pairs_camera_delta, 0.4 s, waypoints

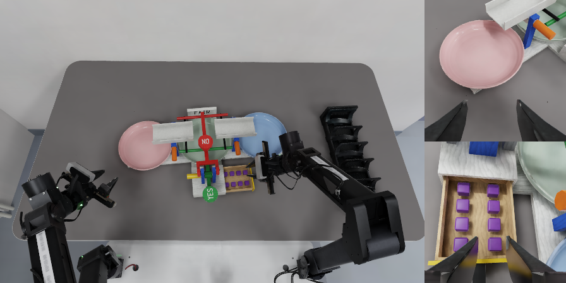R 130 101 877, -66 25 71, -6 -96 28, 26. L -304 103 748, 36 -33 87, 87 45 -19, 44. Camera 896, 1 -43 -90

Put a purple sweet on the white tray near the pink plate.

R: position x=-25 y=+8 z=+29 rotation rx=+0.0 ry=+0.3 rz=+0.5 grip=+1 | L: position x=+0 y=+0 z=+0 grip=+1
